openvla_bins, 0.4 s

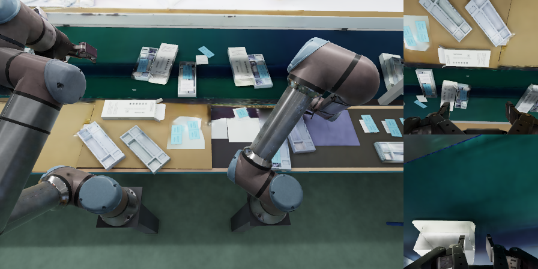R 555 -327 1227, 19 -24 95, -95 -27 12, 37. L -391 -240 689, -3 -2 100, -100 3 -3, 88. Camera 930, 2 -49 -87

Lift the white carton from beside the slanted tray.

129 128 129 128 128 128 108 128 128 128 128 128 128 255
